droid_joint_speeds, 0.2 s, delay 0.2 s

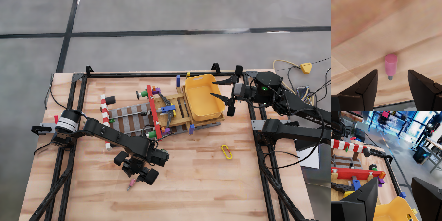R joints -30 39 35 -7 -12 -27, 115 -187 291, 29 94 -18, 89 -20 41, 35. L joints -15 122 84 -62 28 -72, -170 139 40, -41 24 -88, -51 -86 0, 32. Camera -315 -10 1017, 43 1 -90, -1 -100 -1

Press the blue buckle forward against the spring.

[0.00, 0.00, 0.00, 0.00, 0.00, 0.00, 0.55, -0.06, 0.04, -0.10, 0.18, 0.01, -0.07, 0.61]
